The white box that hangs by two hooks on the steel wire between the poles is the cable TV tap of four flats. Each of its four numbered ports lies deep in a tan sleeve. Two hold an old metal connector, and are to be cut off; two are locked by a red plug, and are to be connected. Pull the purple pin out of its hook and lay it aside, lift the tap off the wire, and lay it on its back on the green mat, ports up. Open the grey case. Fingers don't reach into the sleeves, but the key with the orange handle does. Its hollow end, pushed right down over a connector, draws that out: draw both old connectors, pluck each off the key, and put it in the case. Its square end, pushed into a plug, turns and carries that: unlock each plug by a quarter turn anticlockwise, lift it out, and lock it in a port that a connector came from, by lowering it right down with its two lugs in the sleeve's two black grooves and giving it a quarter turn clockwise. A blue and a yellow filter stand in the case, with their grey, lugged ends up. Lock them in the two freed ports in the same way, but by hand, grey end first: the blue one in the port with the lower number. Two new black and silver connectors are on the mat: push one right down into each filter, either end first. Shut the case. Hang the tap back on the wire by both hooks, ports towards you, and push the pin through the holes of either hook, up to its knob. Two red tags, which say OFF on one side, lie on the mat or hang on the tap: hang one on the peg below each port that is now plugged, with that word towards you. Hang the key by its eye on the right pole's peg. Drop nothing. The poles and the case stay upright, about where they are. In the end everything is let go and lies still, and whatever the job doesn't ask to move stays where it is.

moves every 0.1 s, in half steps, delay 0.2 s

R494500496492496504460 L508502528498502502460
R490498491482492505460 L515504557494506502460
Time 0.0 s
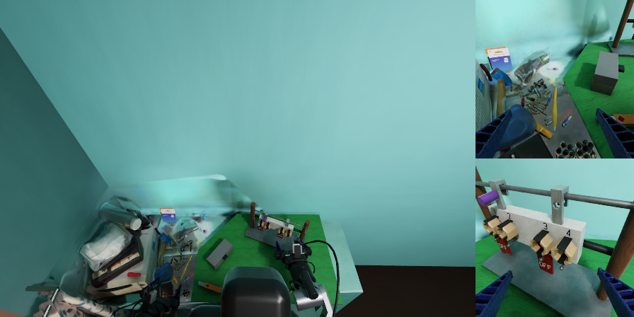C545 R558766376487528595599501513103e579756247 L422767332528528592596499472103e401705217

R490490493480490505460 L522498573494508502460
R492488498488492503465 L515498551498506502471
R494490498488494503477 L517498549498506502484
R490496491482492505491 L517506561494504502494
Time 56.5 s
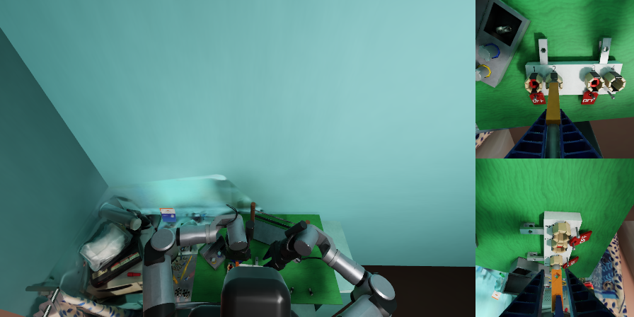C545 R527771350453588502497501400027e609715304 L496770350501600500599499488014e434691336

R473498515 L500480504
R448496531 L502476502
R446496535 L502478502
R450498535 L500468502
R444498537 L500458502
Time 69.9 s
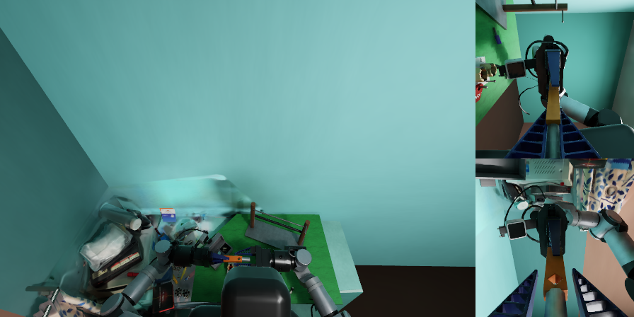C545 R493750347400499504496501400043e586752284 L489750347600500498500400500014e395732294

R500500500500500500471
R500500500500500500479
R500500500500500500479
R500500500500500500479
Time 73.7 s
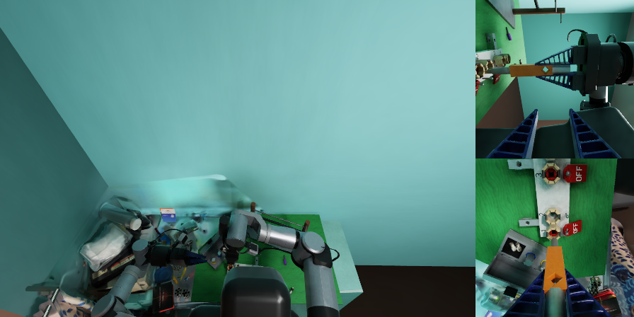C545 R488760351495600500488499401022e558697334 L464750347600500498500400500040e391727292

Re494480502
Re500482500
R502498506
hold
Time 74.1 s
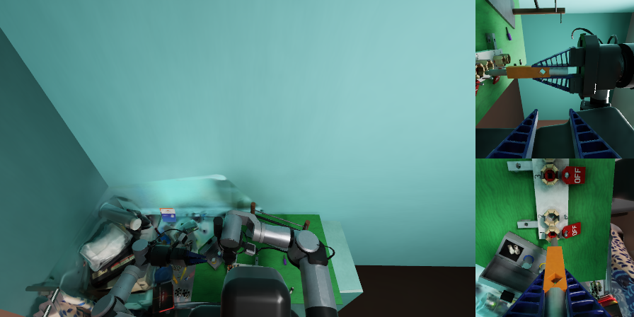C545 R488761350499600500489499401022e555695334 L464750347600500498500400500040e391727292

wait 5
R500508500
R500516500
R500524498
R500526496
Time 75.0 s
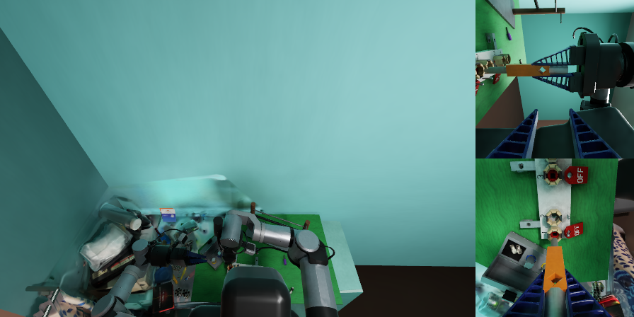C545 R487762351499600500488500401022e555695334 L464750347600500498500400500040e391727292

R500520496e500496500
R498512496e498490500
R500506500
R500506498
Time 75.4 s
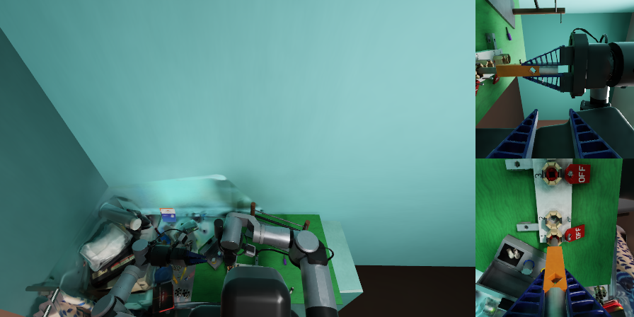C545 R488766351499600500488500401022e555696334 L464750347600500498500400500040e391727292

R500508498
R500510496
R500512498
R500514498
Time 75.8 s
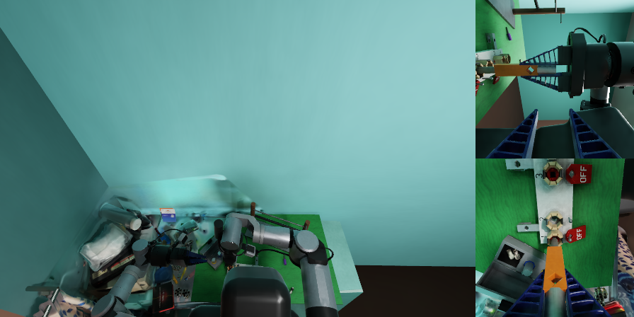C545 R488767351499600500488500401022e555696334 L464750347600500498500400500040e391727292

R500510498
R500504498
R500502498500454498490
R500502498500408498490
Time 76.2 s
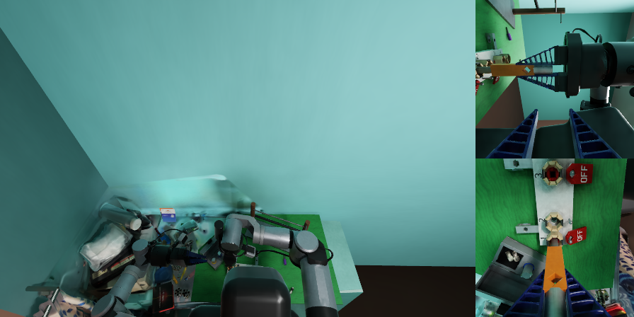C545 R488768351499600500488500401022e555696334 L464750347600500498500400500040e391727292

R500502498500398500490
R500502498500396500490
R500502498500396500490
R500502498500396498490
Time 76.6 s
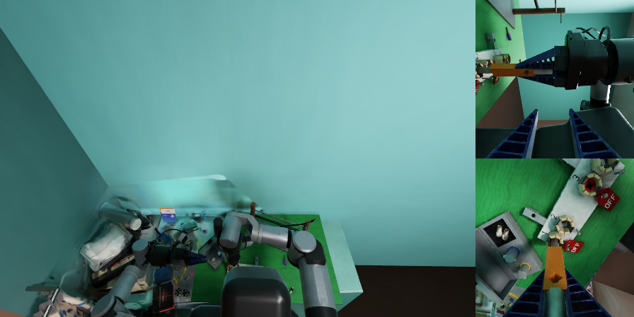C545 R488768351499600500559501420022e553696334 L464750347600500498500400500040e391727292

R500504498500396498490
R500504498500398498490
R500504500498434500490
R500504500498468500490
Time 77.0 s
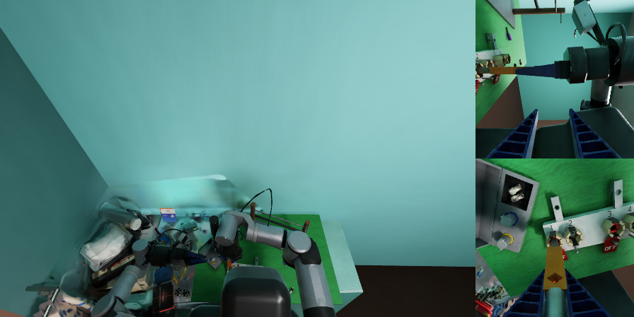C545 R488768351500600500599500486022e549696334 L464750347600500498500400500040e391727292

R500504498500502500490
R498504498500524500490
R500498502500516500490
R500494508e498480500
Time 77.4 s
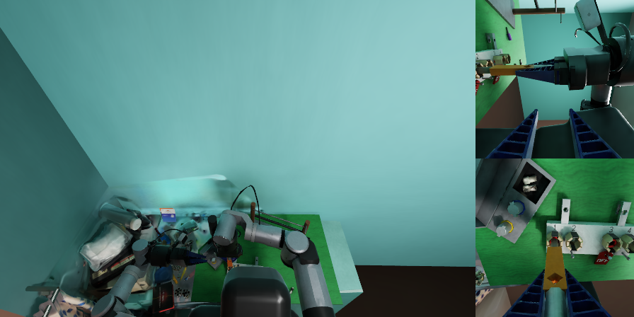C545 R488768351500600500600500493022e547695333 L464750347600500498500400500040e391727292

R500474506e496468500
R502456506
R502460502
R500470498
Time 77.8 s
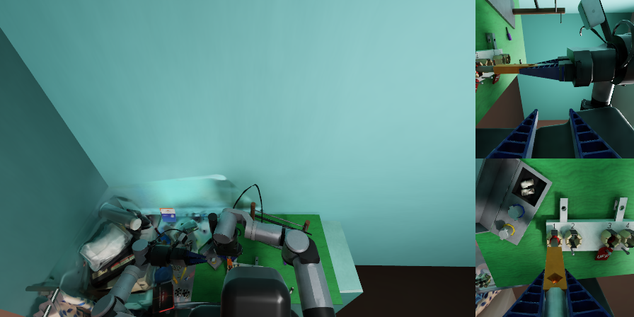C545 R488765352500600499599500489022e547692334 L464750347600500498500400500040e391727292

R514482493
R525488491
R521494491e522482501
R515500491e516482499
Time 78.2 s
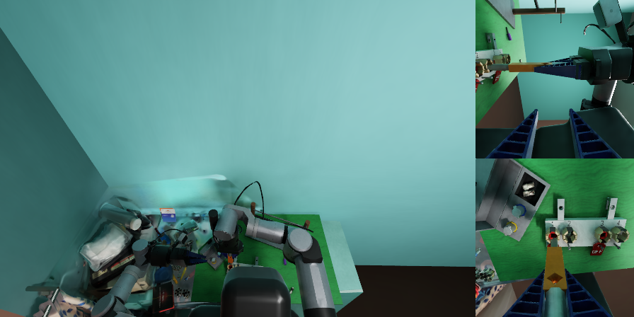C545 R489760352499600500599501488022e549688334 L464750347600500498500400500040e391727292

R518502495
R518504493
R514506493
R512506493
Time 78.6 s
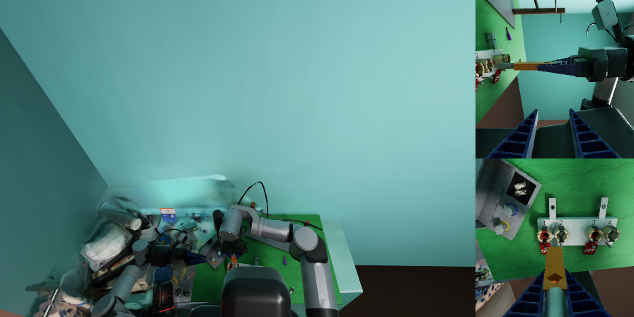C545 R493759351500600500599500488022e553686334 L464750347600500498500400500040e391727292

R512506493
R512506495
R508504496
R502502496
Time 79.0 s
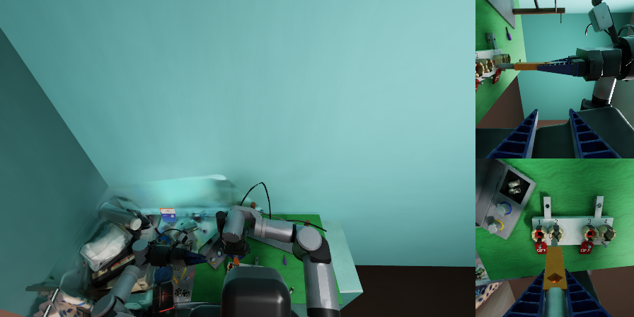C545 R496760350499600500599501488022e556686334 L464750347600500498500400500040e391727292

hold
hold
hold
R486502501
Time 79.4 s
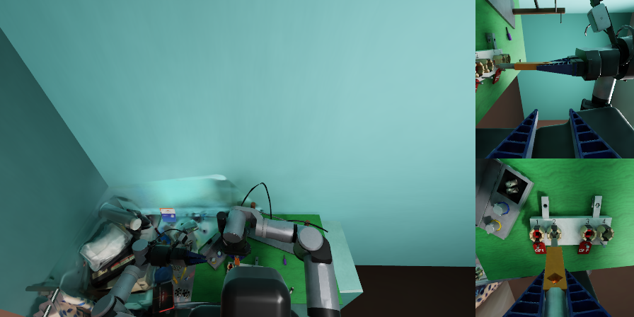C545 R496760350500600500599500488022e556686334 L464750347600500498500400500040e391727292

R476502505500502500490
R474502507
R480500507
R482500505
R484500503500502500490
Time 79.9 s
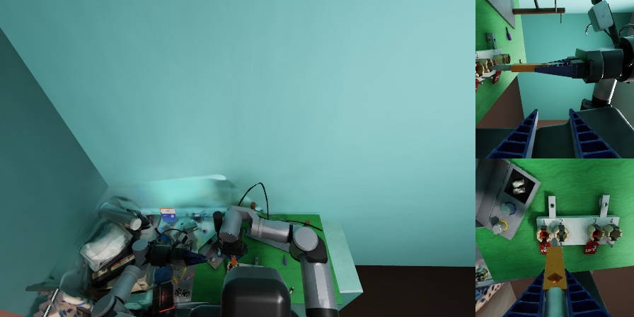C545 R492761351499600499599501487022e552687334 L464750347600500498500400500040e391727292

R486500503
R486500503
R486500503
R492500504
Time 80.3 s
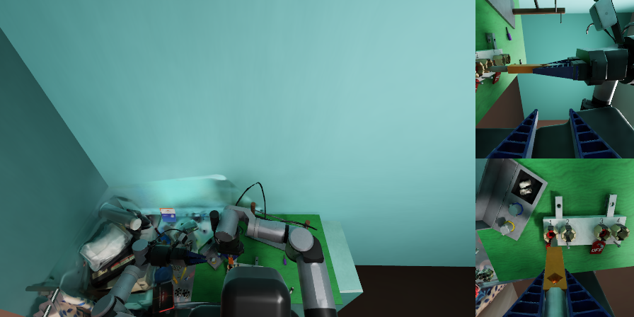C545 R488761351499600499599501486022e549687334 L464750347600500498500400500040e391727292

hold
hold
hold
hold
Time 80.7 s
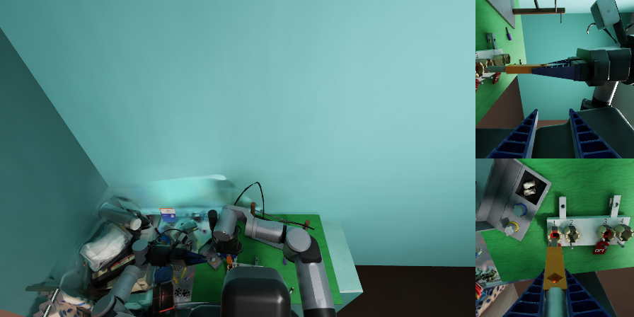C545 R487761352499600499599501486022e548687333 L464750347600500498500400500040e391727292

R502508498
R502516498
R500524498
R500526498
R500520498498494500490
R498512498498486500490
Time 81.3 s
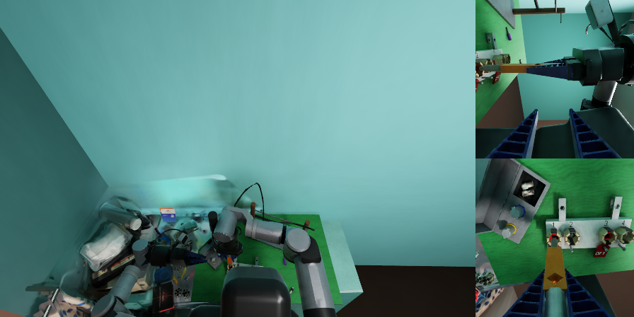C545 R488764352500600500599500487022e548688333 L464750347600500498500400500040e391727292

R498508498500506500490
R500508500500526500490
R502508500500514500490
R502510500500498500490
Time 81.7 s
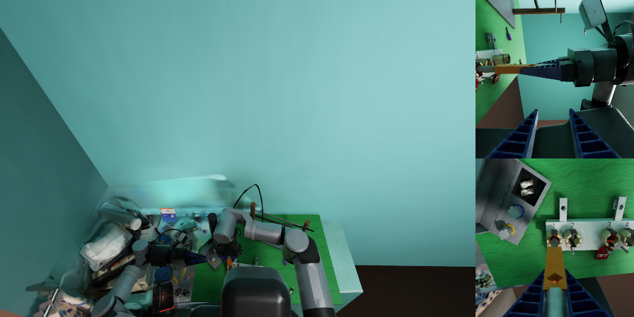C545 R487767352500600499598500482022e547690333 L464750347600500498500400500040e391727292

R500512498500492500490
R500512498500492500490
R500508498
R500504500
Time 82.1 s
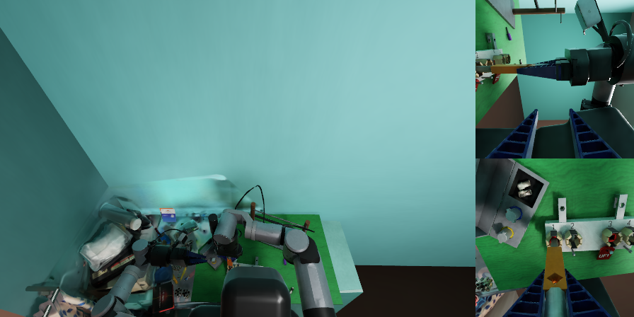C545 R488768352500600499599500485022e547691334 L464750347600500498500400500040e391727292

R500504500
R500504500
R502498504
R501494510
R501474510
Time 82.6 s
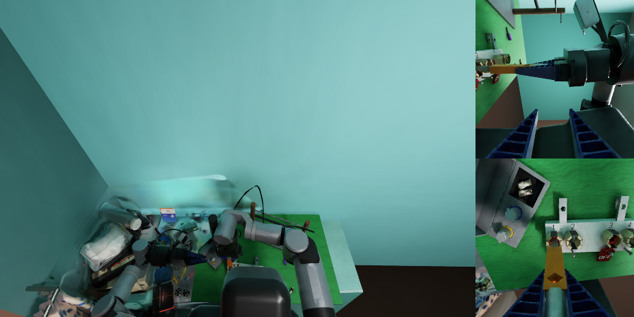C545 R488768352500600499599500486022e547690334 L464750347600500498500400500040e391727292

R500456504
R498458502
R498468498
R514478493
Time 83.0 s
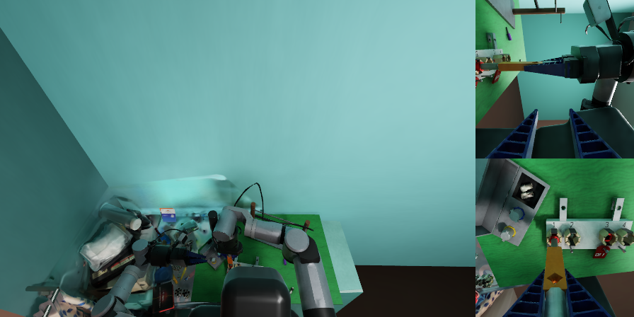C545 R488763353500600500599500486022e548688333 L464750347600500498500400500040e391727292

R525484491
R520492493
R515500491
R516502493e518490501
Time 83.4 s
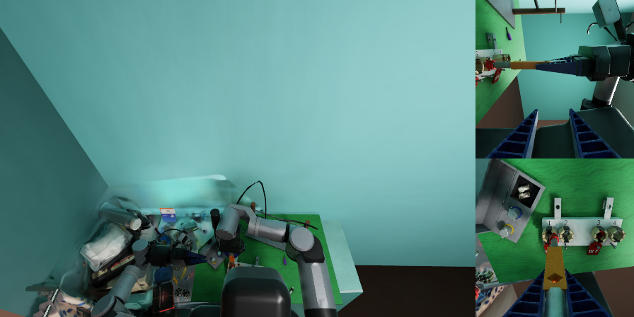C545 R491759352500600500599500486022e551686334 L464750347600500498500400500040e391727292

R516502493e518488499
R514502497
R512502495
R512502495
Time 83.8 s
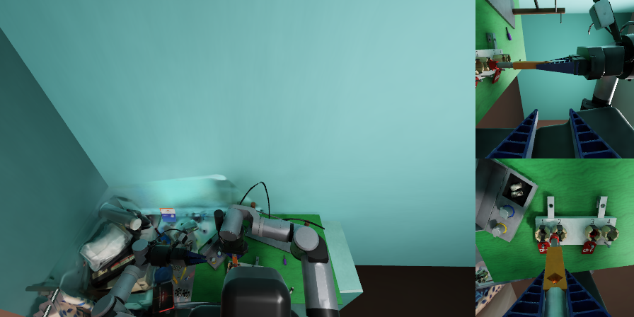C545 R494760351500600500599500486022e554685334 L464750347600500498500400500040e391727292

R512504495
R506502496
hold
hold
